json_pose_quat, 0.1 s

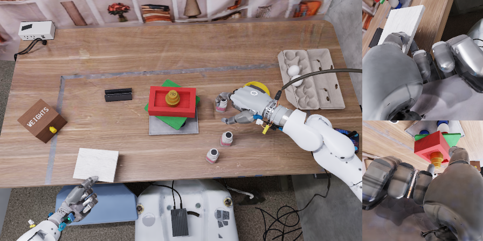R 455 -130 217, 7 45 -89, -94 -26 -21, 40, tips -53 -138 232, -49 -188 233, -19 -137 131, 1 -142 128, 18 -151 119. L 296 309 63, 59 -81 6, -1 -9 -100, 4, tips -73 157 217, -74 170 218, -42 139 132, -21 145 131, -2 149 119. Camera 102 24 1036, 37 -2 -93, -6 -100 0
{"right": {"position": [0.455, -0.130, 0.217], "rotation": [0.207, -0.788, 0.570, 0.105], "gripper": 0.040, "thumb": [-0.053, -0.138, 0.232], "index": [-0.049, -0.188, 0.233], "middle": [-0.019, -0.137, 0.131], "ring": [0.001, -0.142, 0.128], "little": [0.018, -0.151, 0.119]}, "left": {"position": [0.296, 0.309, 0.063], "rotation": [0.204, -0.233, 0.643, -0.701], "gripper": 0.004, "thumb": [-0.073, 0.157, 0.217], "index": [-0.074, 0.170, 0.218], "middle": [-0.042, 0.139, 0.132], "ring": [-0.021, 0.145, 0.131], "little": [-0.002, 0.149, 0.119]}}

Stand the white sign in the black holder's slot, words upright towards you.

{"right": {"position": [0.427, -0.076, 0.222], "rotation": [0.266, -0.818, 0.510, 0.012], "gripper": 0.042, "thumb": [-0.053, -0.139, 0.232]}, "left": {"position": [0.323, 0.284, 0.101], "rotation": [0.151, -0.161, 0.610, -0.761], "gripper": 0.000}}
